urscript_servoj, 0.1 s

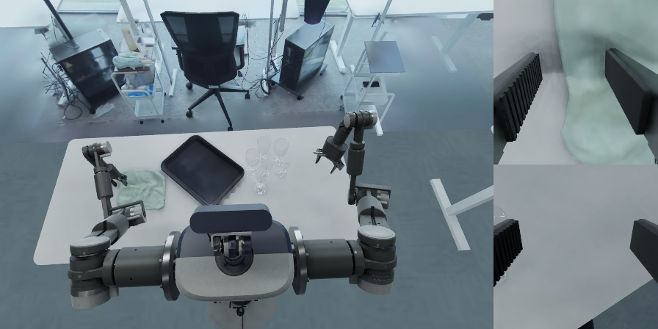R joints -52 67 93 -104 27 144 48, 452 -416 232, -4 1 -100, -69 -73 2, 74. L joints -118 -80 78 -74 -4 104 13, 499 629 21, 0 0 -100, 3 -100 0, 48. Camera -106 -24 1313, 48 -2 -88, -4 -100 0
servoj([-0.9138, 1.1776, 1.6312, -1.8179, 0.4688, 2.5216, 0.8415]) # right
rq_move(2) # right
servoj([-2.0619, -1.3888, 1.3559, -1.3003, -0.0635, 1.8200, 0.2301]) # left
rq_move(92) # left

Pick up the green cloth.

servoj([-2.0626, -1.3884, 1.3571, -1.2895, -0.0642, 1.8127, 0.2306]) # left
rq_move(85) # left
